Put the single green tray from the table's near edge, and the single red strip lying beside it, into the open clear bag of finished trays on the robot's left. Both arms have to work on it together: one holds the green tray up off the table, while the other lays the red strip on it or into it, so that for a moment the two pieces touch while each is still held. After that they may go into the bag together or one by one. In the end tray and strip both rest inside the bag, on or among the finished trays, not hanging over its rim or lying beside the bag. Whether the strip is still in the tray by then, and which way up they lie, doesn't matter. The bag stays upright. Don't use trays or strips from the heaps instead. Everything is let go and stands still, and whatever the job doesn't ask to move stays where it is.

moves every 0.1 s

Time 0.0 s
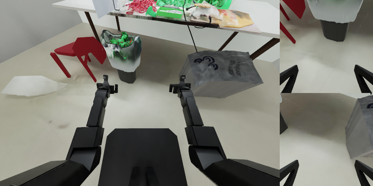C559 R576630350513554583599485494099e577604233 L438630351493556583599513499099e431605234

R496486504497496500489 L507486507498501500460
R492470510496491499489 L513473514496502499460
R492448518498488498494 L522451527497503499460
R493435524499486497500 L525439533498503499471
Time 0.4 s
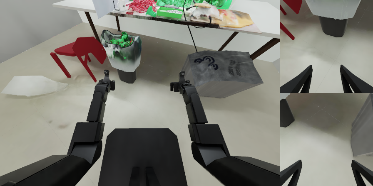C559 R572623352503564576599487508088e582602238 L441622355494565576599514496044e431603242

R490433525499485497500 L530439533498504498487
R490438521497485497500 L532444529497504497500
R490441520497485497500 L531446528497504497500
R491441520497486497500 L531445529497504497500
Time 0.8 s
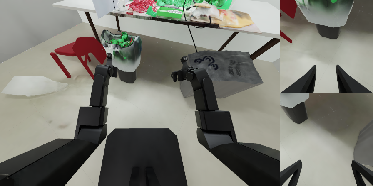C559 R567604358487572569595488530088e589595253 L450603365497572570599512492035e435599261

R491442519496486497500 L531446529496504497500
R490443519496486497500 L531449528495504497500
R493446520496487496500 L531454528493504497500
R493450519494487497500 L531456527493504498500
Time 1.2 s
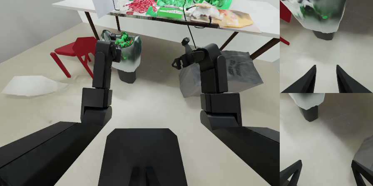C559 R562585363477577560587490547088e593586268 L459585374501577564599509488035e440591278

R493451518494487497500e524450544 L532455528493504498500
R494451519494487497500e529440541 L531455527492504497500
R500454517493487494500 L531456527492505497500e439409559
R497453518493488496500 L505457528494503511500
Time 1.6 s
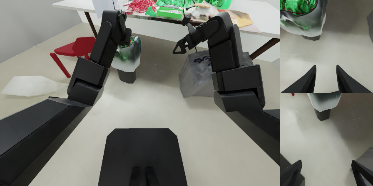C559 R555564369464583543573496568088e602562286 L476565384512584554598500478035e433564301

R499458516493489495500e524419530 L498459529494500508500
R501460516494490495500e515421525 L517465523492501501500
R503467515494492495500 L517472520493501502500
R503472514495494496500 L515474518494501501500
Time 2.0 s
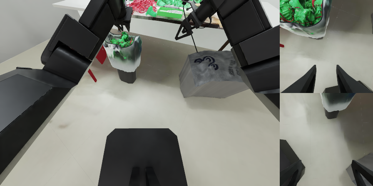C559 R552550373461587531562500579088e608537296 L479551392509587548597502477035e430540312

R503484509497498498500 L511486510496501499500
R504495505e501483502 L504497504
R502499501e502493500 L501506500
R503500500 L502506500
